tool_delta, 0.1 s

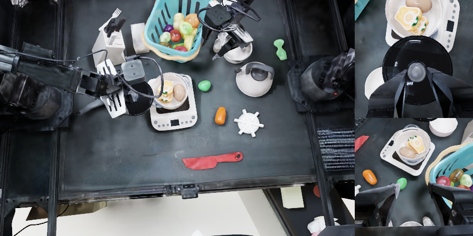R 88 660 350, -50 79 -37, -60 0 80, 48. L -137 683 223, 40 90 15, 33 2 -95, 26. Camera 828, -1 98 22, 100 1 0

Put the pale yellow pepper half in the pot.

R500500500500500500499 L509504497498503499484
